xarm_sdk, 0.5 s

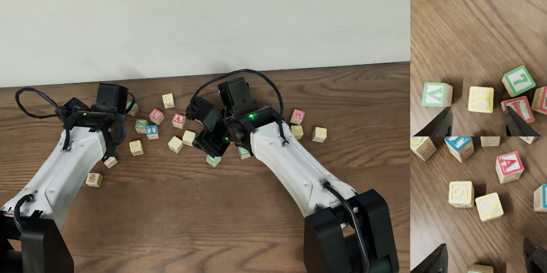R 501 -20 94, 31 52 -80, 82 -57 -6, 57. L 518 270 95, 36 56 -74, 78 -62 -8, 41. Camera 168 -15 749, 45 -2 -89, -7 -100 -1
right.set_servo_cartesian([500.8, -20.4, 94.2, -175.9, -37.1, 52.4])
right.set_gripper_position(519)
left.set_servo_cartesian([518.2, 269.7, 95.4, -173.5, -41.7, 47.4])
left.set_gripper_position(368)

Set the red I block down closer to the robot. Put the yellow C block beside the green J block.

right.set_servo_cartesian([535.3, 15.4, 88.2, -180.2, -34.7, 65.1])
left.set_servo_cartesian([559.4, 244.4, 85.2, -179.9, -39.6, 61.4])
left.set_gripper_position(357)
